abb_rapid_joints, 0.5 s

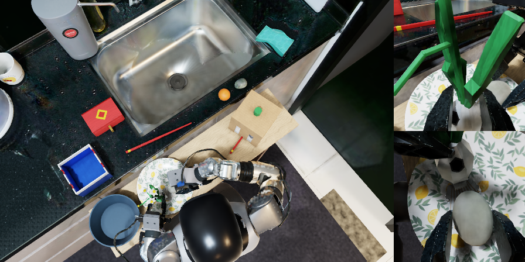R joints -30 -27 50 -26 22 52 31, 182 57 -61, 0 74 -67, 100 -2 -2, 41. L joints 54 19 1 -32 -12 -18 -28, 163 120 -16, 90 -43 -13, -43 -90 -1, 25. Camera 4 45 1070, 29 -10 -95, -33 -95 0
T_ROB_R: MoveAbsJ [-30.0,-26.9,49.6,-25.5,22.0,52.4,31.2], vmax, fine, tool0;
T_ROB_R: g_MoveTo 40.5;
T_ROB_L: MoveAbsJ [53.8,18.8,0.6,-32.4,-12.2,-17.7,-28.2], vmax, fine, tool0;
T_ROB_L: g_MoveTo 25.1;

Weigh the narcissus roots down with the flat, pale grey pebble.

T_ROB_R: MoveAbsJ [-29.5,-24.2,52.2,-22.2,20.1,50.2,29.7], vmax, fine, tool0;
T_ROB_R: g_MoveTo 0.0;
T_ROB_L: g_MoveTo 0.0;
